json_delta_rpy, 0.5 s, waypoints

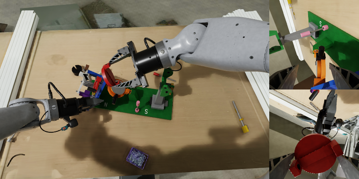R 373 68 333, -14 91 -38, -89 -29 -36, 66. L 366 145 154, 31 -86 -41, 13 46 -88, 49. Camera 101 15 757, 46 -2 -89, -5 -100 0

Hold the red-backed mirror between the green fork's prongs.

{"right": {"position": {"x": -0.1, "y": 0.2, "z": -0.1}, "rotation": {"roll": 0.0, "pitch": 0.0, "yaw": 0.1}, "grip": 0.30}, "left": {"position": {"x": -5.1, "y": -33.0, "z": 42.4}, "rotation": {"roll": -16.1, "pitch": -1.7, "yaw": -7.0}, "grip": 0.60}}
